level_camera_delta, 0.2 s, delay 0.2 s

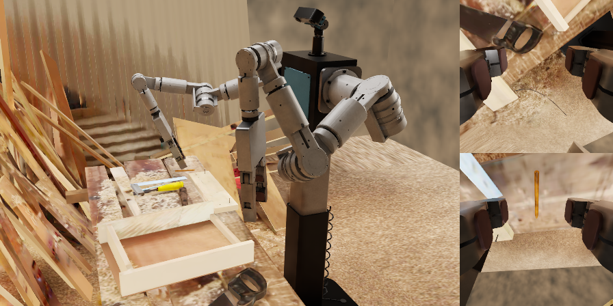R -236 857 2214, 42 91 5, -11 -1 99, 101. L 78 642 1278, 7 100 5, 36 -7 93, 102. Camera 908, 0 34 94, 100 0 0

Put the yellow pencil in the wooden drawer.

R506510500500500497471
